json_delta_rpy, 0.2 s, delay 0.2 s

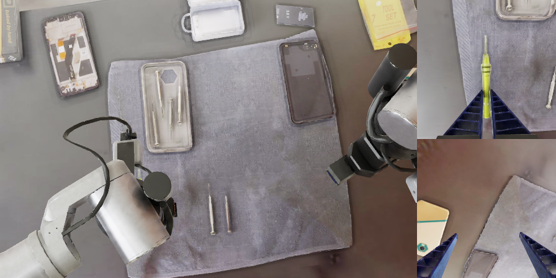R 338 -262 105, -13 1 -99, -40 91 6, 103. L 324 109 32, 17 -1 -98, -5 -100 0, 13. Camera 155 20 1117, 25 -4 -97, -15 -99 0

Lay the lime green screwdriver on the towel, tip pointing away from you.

{"right": {"grip": 1.00}, "left": {"position": {"x": 0.7, "y": -0.5, "z": 0.3}, "rotation": {"roll": -0.1, "pitch": 0.0, "yaw": 0.0}, "grip": 0.23}}
